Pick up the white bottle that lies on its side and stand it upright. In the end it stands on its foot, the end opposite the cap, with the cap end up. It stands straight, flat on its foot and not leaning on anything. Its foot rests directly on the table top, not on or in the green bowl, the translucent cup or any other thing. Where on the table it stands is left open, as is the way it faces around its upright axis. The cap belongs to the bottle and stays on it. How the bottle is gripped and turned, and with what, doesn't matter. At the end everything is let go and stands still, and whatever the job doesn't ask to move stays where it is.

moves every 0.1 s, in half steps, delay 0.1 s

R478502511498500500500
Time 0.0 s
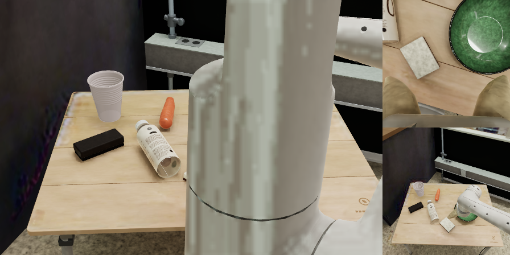C534 R529651475492599515593502536150e603561403

R454502522496500497495
R422504537494498497486
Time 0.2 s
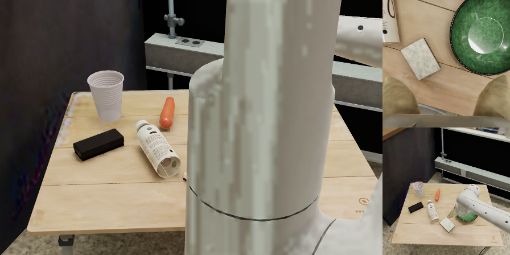C534 R526651477493599513593502536148e600562407

R404506547492496497488e421494598
R394510547490496497484e406490602
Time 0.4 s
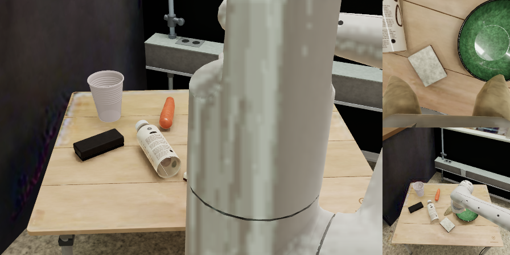C534 R516652482494599510593502536137e593562416

R396508549491496495488
R396510547491496495481
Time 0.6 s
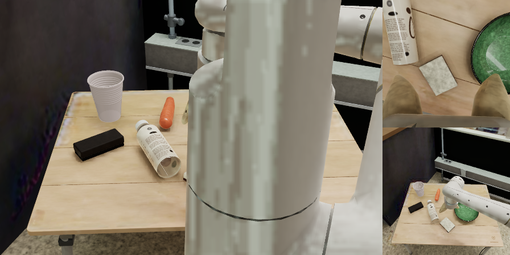C534 R506653487496600507593501537126e584562426

R394516545489496494486
R395520543487496494476e381504584
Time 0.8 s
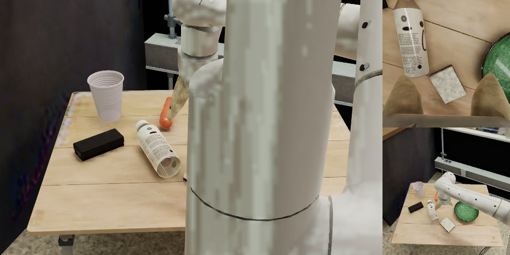C534 R497654492498600503593501537113e573564436

R393524543485494494482e372500576
R401532544483494489487
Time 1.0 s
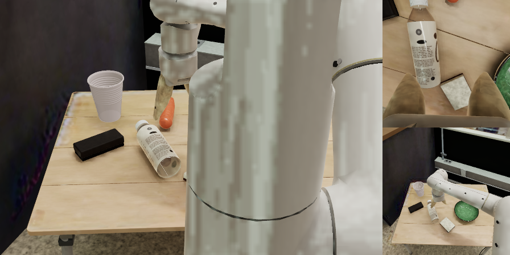C534 R486656497500600497592501539096e560565444

R402546536479494489494
R433550518483494491500e392528549
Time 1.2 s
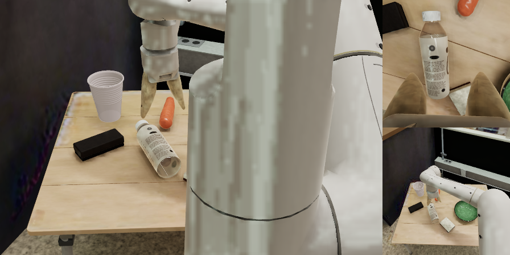C534 R477660501504599490592500540091e548568451

R463544505487496494500e428508526
R493522507495500495500
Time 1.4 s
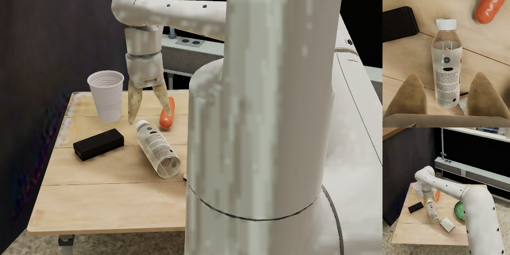C534 R473665501506599485591500541091e540571454

R498508502
hold
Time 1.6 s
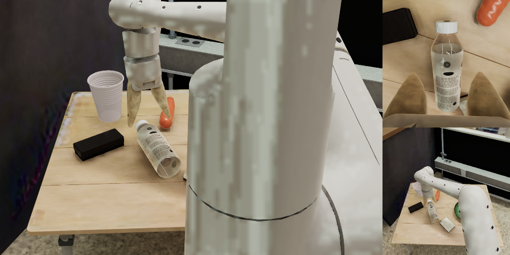C534 R473666502507599485591500542091e538571455

hold
R503518496
R505534493
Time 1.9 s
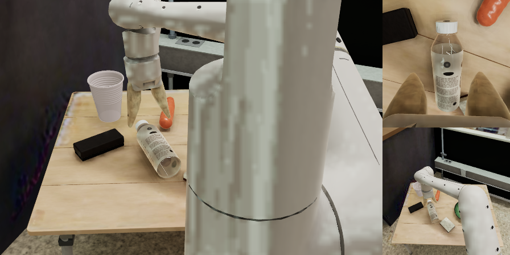C534 R472667502507599485591500541091e538571455

R509548491
R509552491500498500500e493494503
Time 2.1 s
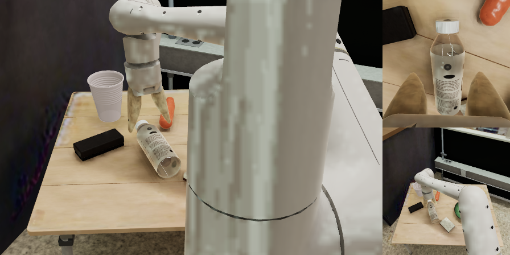C534 R473671501507599485591500541091e538572455

R507546491e488488502
R507532497
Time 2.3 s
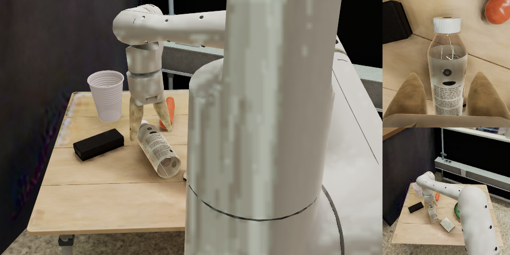C534 R474677500507599484591500542091e538572456

R500520498
R501516496
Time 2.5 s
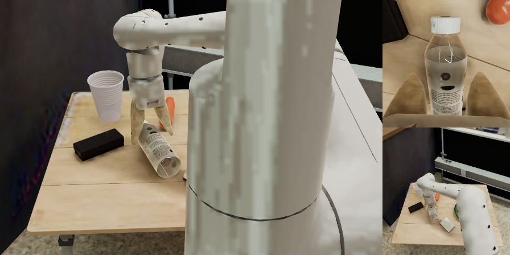C534 R474679500507599485591500542091e537572456

R500510498500500500460e490490501
R500506498500500500460e490488501
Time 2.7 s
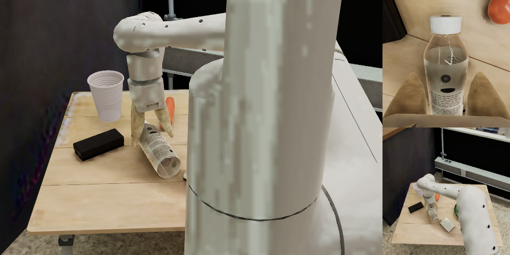C534 R474680499507598484591501542075e537572456

R500498502500500498460
R498498502500500500460
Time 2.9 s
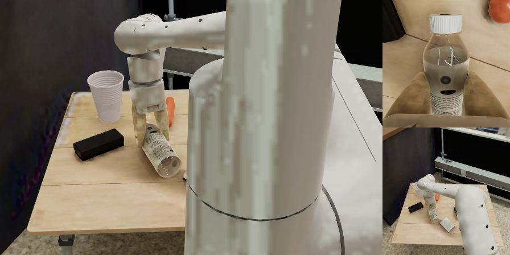C534 R475680499507598484591500542066e536571456

R498498502500500500460
R498498500500500500460
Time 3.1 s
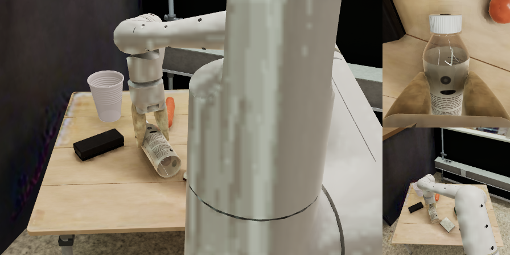C534 R474680499507598484591500542066e536571456

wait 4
R498480500504500503490
R500460500508500503490
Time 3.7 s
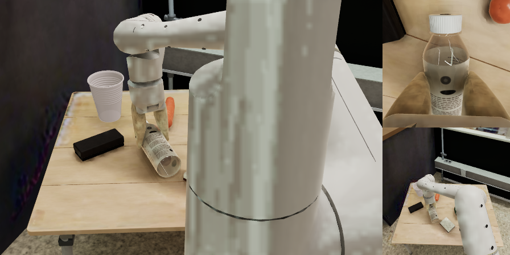C534 R474679499507599485591500542066e537570455

R501438504523500509490
R501426504534500517490
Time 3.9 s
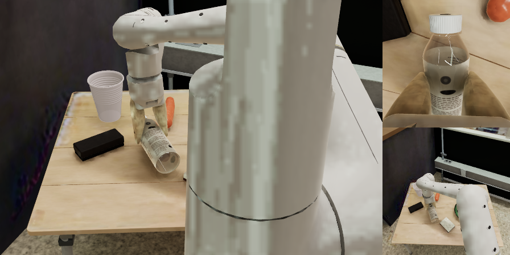C534 R473674499504600492591500542066e540564452

R504430501538496520490
R504446499538494518490
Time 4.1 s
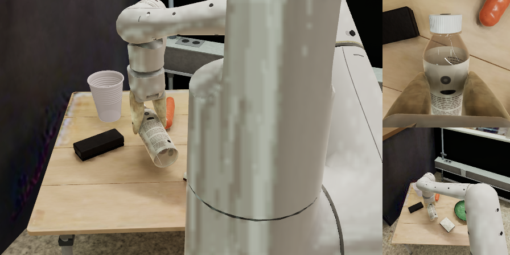C534 R473666499496600507590500543066e547557447

R499456494536490517490
R497460493536488517490
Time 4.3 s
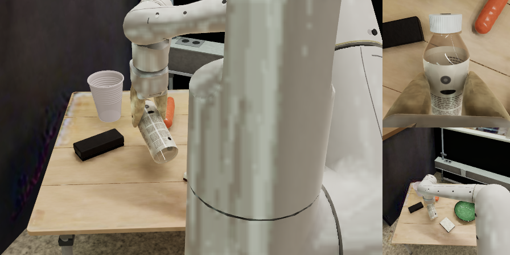C534 R472662499489597520589500546066e553552441

R495464491534486519490
R496466489532482519490
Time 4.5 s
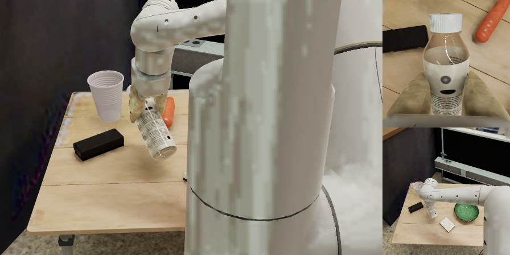C534 R470658498481593531586500551066e559548437

R497470492530482518490
R497474492529482520490
